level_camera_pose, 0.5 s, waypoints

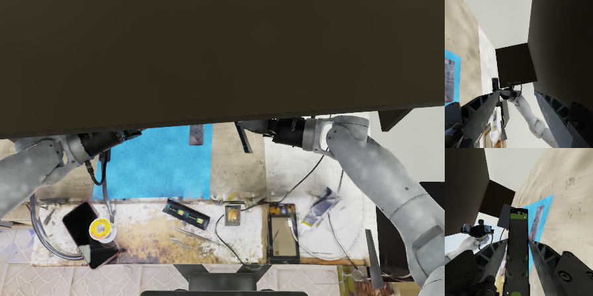R 52 728 357, -93 27 26, 34 90 28, 34. L -145 622 330, 91 -3 42, 6 -98 -19, 61. Camera 837, 0 93 38, 100 0 0
R513682339407527526534590528034 L464655333591497542506402481061

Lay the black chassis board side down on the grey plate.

R496677332407488535489599506000 L480672324582508557514401494062
